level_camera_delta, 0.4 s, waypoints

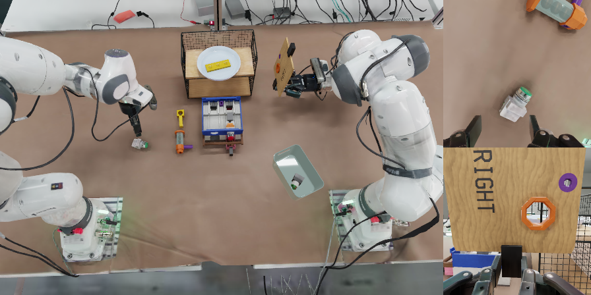R 228 918 693, -100 0 -7, -7 0 100, 26. L -359 968 510, -7 96 -26, 43 -21 -88, 58. Camera 1055, -1 91 40, 100 1 0

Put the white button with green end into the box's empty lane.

R500500500500500500474 L488489481516540487499
